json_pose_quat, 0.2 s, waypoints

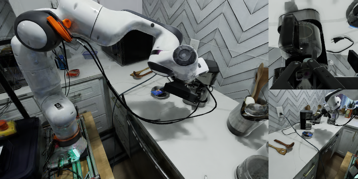R 630 -144 182, 58 39 -72, -48 87 9, 58. Camera 121 -558 579, 36 73 -58, 89 -45 -2
{"arm": {"position": [0.630, -0.144, 0.182], "rotation": [0.351, -0.212, 0.902, 0.134], "gripper": 0.058}}

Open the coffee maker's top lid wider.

{"arm": {"position": [0.663, -0.172, 0.193], "rotation": [0.409, -0.263, 0.861, 0.149]}}
